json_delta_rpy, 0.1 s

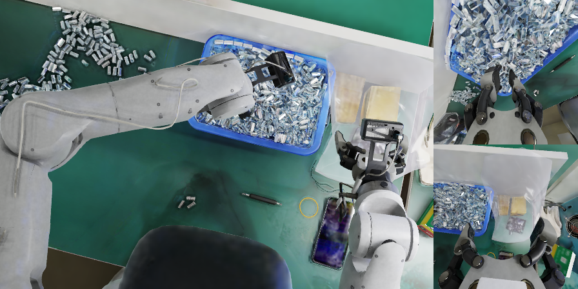R 464 -247 213, 83 11 -54, 13 -99 0, 121. L 495 15 137, 21 -12 -97, -81 -58 -10, 14. Camera 183 -5 1266, 18 4 -98, 24 -97 0

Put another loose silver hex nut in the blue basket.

{"left": {"position": {"x": 0.4, "y": 0.1, "z": 0.2}, "grip": 0.17}}
